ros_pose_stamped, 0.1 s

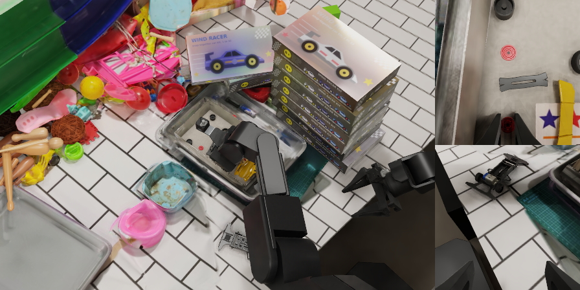R 263 -78 108, 41 71 -57, 87 -50 0, 59. L 586 29 20, 39 8 -92, 26 -97 3, 11. Camera 122 459 1151, 38 -34 -86, -67 -74 0
right_pose: {position: {x: 0.2632, y: -0.0781, z: 0.1083}, orientation: {x: -0.768, y: -0.443, z: -0.401, w: 0.231}}
right_gripper: {position: 0.0592}
left_pose: {position: {x: 0.5857, y: 0.0291, z: 0.0201}, orientation: {x: -0.971, y: -0.130, z: -0.202, w: 0.012}}
left_gripper: {position: 0.0109}

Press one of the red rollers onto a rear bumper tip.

right_pose: {position: {x: 0.2634, y: -0.0779, z: 0.1084}, orientation: {x: -0.768, y: -0.443, z: -0.401, w: 0.231}}
right_gripper: {position: 0.0601}
left_pose: {position: {x: 0.5919, y: 0.0290, z: 0.0546}, orientation: {x: -0.968, y: -0.125, z: -0.216, w: 0.013}}
left_gripper: {position: 0.0000}
